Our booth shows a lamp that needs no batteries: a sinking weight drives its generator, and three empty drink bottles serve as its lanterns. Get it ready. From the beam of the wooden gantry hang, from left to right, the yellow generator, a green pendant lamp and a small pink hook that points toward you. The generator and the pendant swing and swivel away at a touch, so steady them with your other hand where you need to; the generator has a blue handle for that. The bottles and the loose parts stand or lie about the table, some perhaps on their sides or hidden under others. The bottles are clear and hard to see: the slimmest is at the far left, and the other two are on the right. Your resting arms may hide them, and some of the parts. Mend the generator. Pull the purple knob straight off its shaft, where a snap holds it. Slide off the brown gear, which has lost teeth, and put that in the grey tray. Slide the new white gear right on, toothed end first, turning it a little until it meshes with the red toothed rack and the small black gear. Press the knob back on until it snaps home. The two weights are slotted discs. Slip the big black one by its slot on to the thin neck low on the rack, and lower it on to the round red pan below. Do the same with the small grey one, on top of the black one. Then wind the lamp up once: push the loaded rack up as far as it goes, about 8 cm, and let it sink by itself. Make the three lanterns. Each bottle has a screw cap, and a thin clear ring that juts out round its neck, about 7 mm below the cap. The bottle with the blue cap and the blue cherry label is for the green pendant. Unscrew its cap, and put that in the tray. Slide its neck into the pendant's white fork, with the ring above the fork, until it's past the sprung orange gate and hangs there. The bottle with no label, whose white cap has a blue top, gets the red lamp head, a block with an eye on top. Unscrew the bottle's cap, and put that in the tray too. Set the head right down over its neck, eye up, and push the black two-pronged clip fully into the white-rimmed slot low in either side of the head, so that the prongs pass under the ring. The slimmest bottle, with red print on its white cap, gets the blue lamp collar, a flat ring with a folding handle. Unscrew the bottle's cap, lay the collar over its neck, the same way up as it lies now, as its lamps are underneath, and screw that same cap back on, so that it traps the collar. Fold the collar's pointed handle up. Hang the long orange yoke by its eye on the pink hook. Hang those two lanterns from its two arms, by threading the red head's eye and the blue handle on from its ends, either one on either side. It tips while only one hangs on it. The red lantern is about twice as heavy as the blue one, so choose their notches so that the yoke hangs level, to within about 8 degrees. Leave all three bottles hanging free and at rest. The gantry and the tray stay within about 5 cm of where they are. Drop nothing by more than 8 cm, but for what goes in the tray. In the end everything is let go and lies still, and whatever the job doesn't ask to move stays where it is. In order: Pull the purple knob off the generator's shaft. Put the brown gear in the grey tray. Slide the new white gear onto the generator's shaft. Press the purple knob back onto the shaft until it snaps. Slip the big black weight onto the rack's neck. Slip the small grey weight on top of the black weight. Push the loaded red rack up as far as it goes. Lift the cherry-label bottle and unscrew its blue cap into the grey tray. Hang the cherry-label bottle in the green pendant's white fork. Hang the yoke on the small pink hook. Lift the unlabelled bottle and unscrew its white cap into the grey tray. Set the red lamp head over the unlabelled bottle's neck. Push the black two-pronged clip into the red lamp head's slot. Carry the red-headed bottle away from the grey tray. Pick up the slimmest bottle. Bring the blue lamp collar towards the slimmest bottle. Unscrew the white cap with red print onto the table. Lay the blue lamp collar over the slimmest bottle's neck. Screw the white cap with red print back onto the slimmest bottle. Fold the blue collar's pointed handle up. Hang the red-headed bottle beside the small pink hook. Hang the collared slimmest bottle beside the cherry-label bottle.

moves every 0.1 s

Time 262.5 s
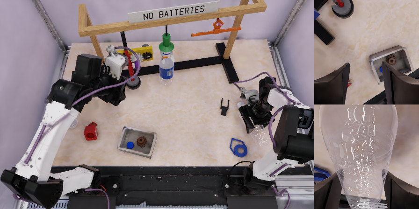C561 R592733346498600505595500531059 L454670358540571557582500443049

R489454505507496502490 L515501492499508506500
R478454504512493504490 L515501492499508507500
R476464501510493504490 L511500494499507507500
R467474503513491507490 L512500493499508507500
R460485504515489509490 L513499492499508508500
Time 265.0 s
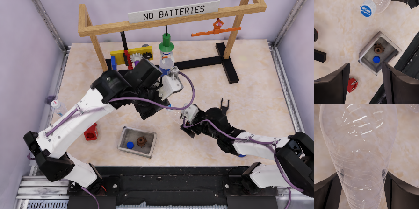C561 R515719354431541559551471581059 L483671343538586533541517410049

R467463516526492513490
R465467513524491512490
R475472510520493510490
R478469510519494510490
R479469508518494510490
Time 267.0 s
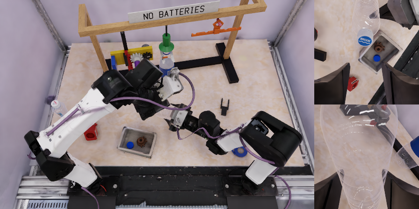C561 R498710359417509555545452575059 L482671343537587533540517410049

hold
hold
R501502501
R501503500
R501503500
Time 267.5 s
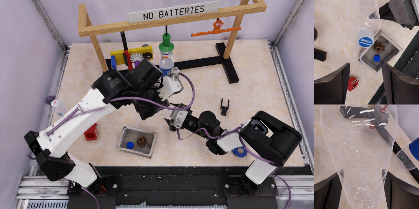C561 R497709359417508555545451575059 L482671343537587533540517410049

R501502500
R501502500
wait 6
L503509504
L505517506
L506522508501500500500
L505526507
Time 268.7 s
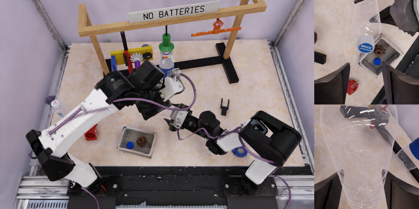C561 R497709359417508555545451575059 L484675344537587533540517410049

L504521507
L504516507
L503513505
L502514504
L501515503
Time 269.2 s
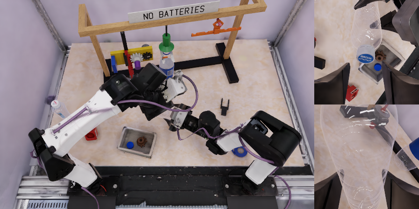C561 R497709359417508555545451575059 L487678346539585535541518410049

L500517504
L500517504499500503500
L499516503499500503500
L498513501
L497511500
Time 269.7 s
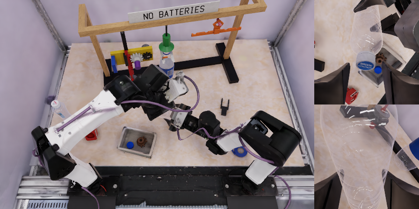C561 R497709359417508555545451575059 L488681347539585535541518410049

L496509500
L496510500
L495510500499500503500
L496509499
L497505499
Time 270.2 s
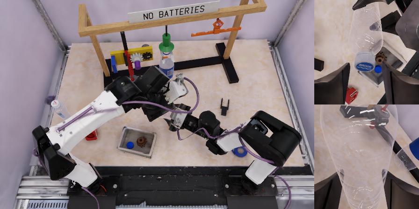C561 R497709359417508555545451575059 L487683347537586534540518410049

hold
hold
hold
L500500500500500500460
L500500500499500500460
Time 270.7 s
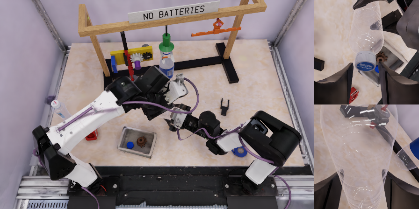C561 R497710359417508555545451575059 L487683347537587534540519410034

L500500500499500500463
L500500499499500500472
L500500499500500500472
L500500499500500500472
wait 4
L499500500491480492490
L499499500482461484490
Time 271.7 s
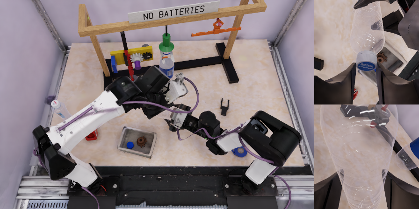C561 R498710359417508555545451575059 L487683347536587534542518411029

L500499499474443476490
L500498499470433472490
R500498501 L501497498468429470490
R500497501 L501497498467427470490
R500497501 L501496497467426469490
